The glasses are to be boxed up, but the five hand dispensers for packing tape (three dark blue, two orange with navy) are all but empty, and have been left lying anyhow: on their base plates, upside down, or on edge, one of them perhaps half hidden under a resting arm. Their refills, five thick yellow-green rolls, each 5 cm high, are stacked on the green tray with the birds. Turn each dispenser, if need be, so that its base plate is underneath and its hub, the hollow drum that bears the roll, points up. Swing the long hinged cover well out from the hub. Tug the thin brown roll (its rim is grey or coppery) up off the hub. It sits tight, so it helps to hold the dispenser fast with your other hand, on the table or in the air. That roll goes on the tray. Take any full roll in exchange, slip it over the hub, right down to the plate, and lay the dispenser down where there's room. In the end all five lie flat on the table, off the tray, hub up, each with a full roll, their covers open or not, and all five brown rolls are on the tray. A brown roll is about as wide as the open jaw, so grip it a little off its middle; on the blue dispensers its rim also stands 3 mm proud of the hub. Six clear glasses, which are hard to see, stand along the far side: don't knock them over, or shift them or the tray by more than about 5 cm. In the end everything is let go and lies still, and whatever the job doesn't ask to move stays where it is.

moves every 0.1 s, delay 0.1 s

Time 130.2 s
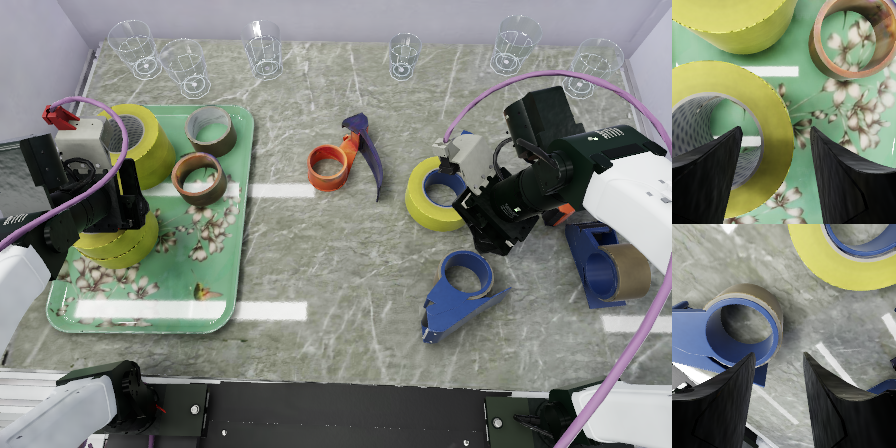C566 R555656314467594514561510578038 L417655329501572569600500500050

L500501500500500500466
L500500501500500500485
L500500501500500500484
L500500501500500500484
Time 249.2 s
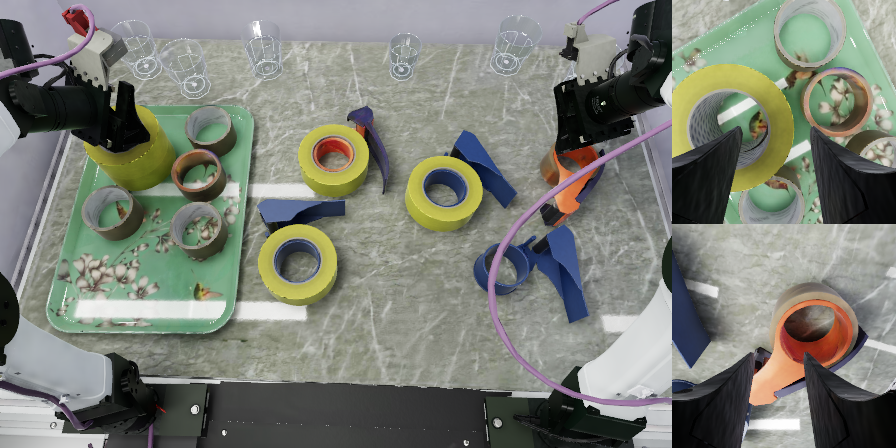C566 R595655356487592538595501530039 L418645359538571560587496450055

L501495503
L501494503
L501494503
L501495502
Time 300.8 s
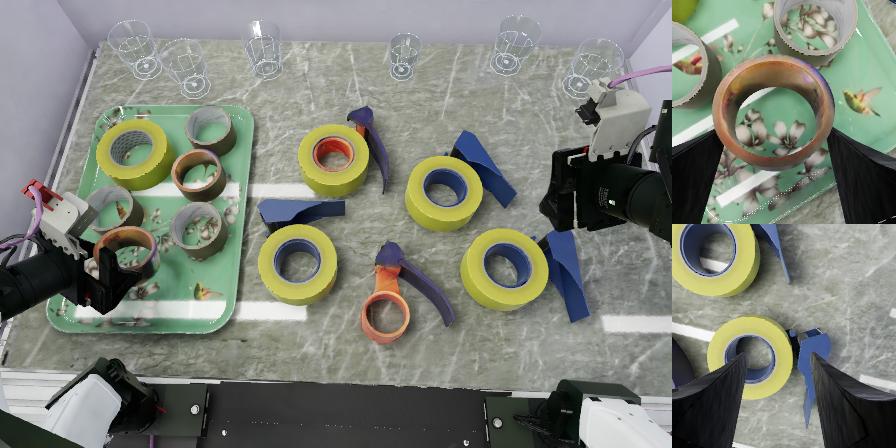C566 R577636321483575564597501525050 L417657306543561567586496449082

L501511509516501491490
L506509507514501491490
L510508504512501491490
L512506503511501490490
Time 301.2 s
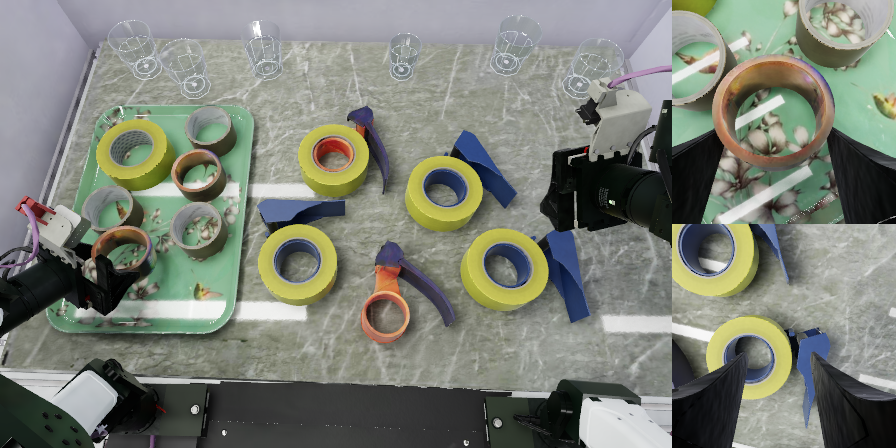C566 R577636321483575564597500525050 L413663308542553573587500450082

L512503502509501490490
L514503501508501490490
L515503500506502490490
L517505498505502490490
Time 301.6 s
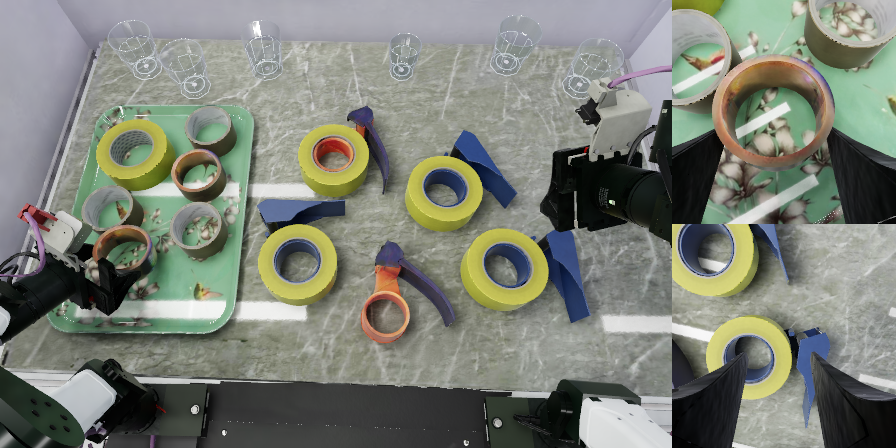C566 R577636321483575564597500525050 L411666310541550576587503451082

L517506497504502489490
L518504496504502489490
L518501497504502489490
L518499496504501489490
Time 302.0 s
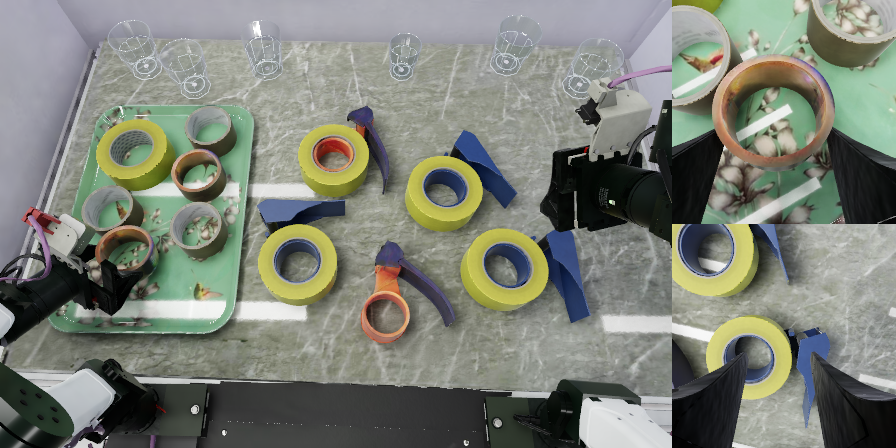C566 R577636321483575564597500525050 L411668310542549577587503451082

L518499495503501489490
L518499494502501489490
L518499494502501489490
L517499495502501489490
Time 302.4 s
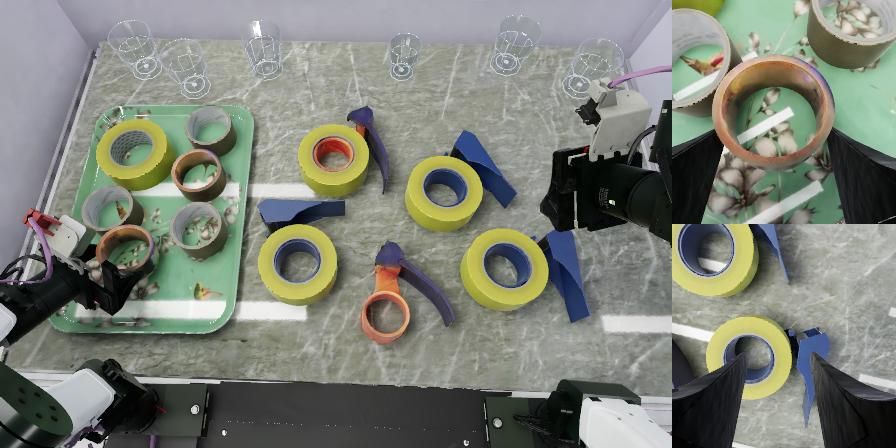C566 R577636321483575564597500525050 L412668310542547577587504451082

L515498496501501491490
L510497498501501493490
L506497499501501496490
L502497501
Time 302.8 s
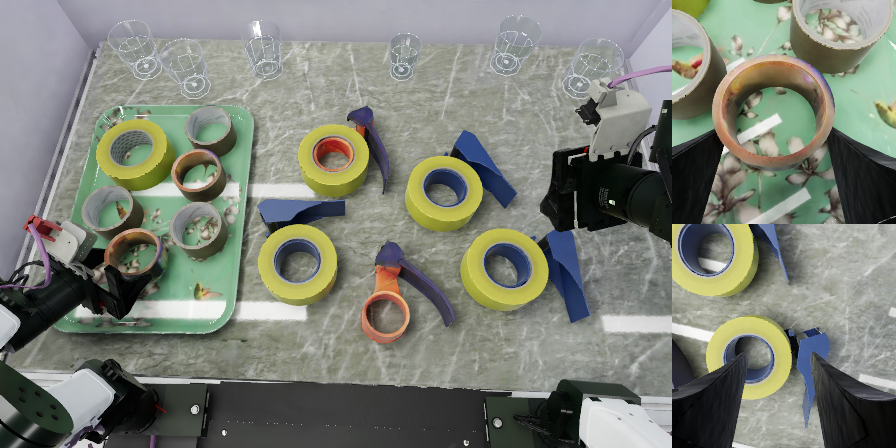C566 R577636321483575564597500525050 L415668309546544577587497450082

hold
hold
L498500501
L498500501
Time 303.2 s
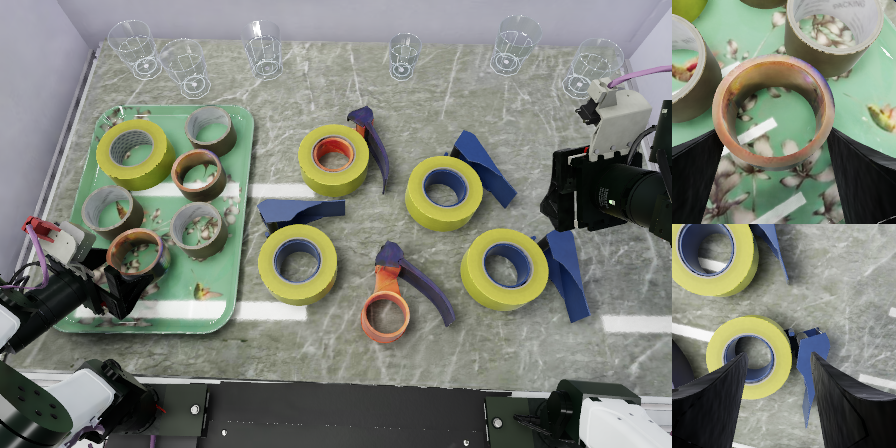C566 R577636321483575564597500525050 L416668309547542577586495450082

L498499501
L498499501
L498499501
L498499501
L498499501
L498499501
L498499501
L498499501
L498499501
L498500501
L498500501
L498500501500500501514
L498500501500500501506
L498499501500500501505
L498500501
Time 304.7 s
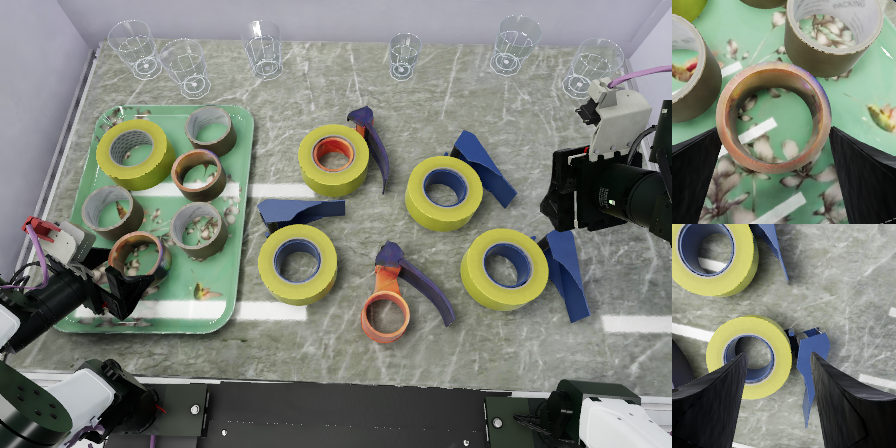C566 R577636321483575564597500525050 L416668309547542577586495450086

hold
hold
L497497496
L495493491499501501500
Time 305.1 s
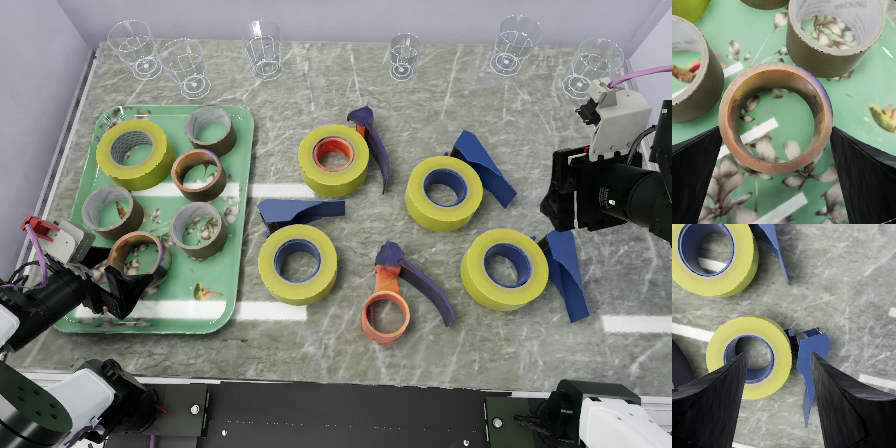C566 R577636321483575564597500525050 L416667309547542577586496450086

L494489487498502501500
L497489484498503500500
L502487492495507499500
L505485502493510500500
